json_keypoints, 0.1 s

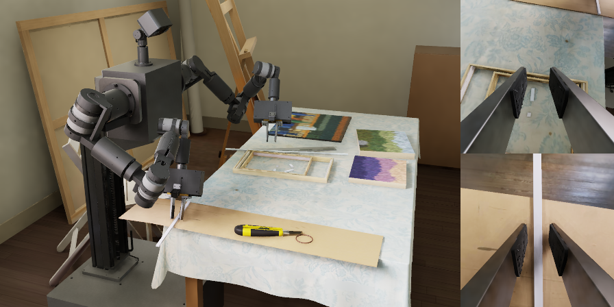R 239 -254 20, 5 -42 -91, -99 -11 -1, 25. L 421 274 154, 14 -60 -79, -98 -21 0, 26. Camera 951 -1677 823, -32 88 -34, 94 34 0
{"right": {"points": [232.4, -204.2, 129.2, 261.2, -251.5, 20.4, 216.7, -256.6, 20.0]}, "left": {"points": [404.8, 346.4, 248.0, 398.8, 269.2, 153.5, 443.4, 279.0, 153.7]}}

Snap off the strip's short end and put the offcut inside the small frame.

{"right": {"points": [232.6, -204.2, 129.2, 248.9, -252.9, 20.3, 229.0, -255.2, 20.2]}, "left": {"points": [406.2, 348.3, 247.3, 399.9, 271.7, 152.4, 444.2, 281.3, 152.5]}}
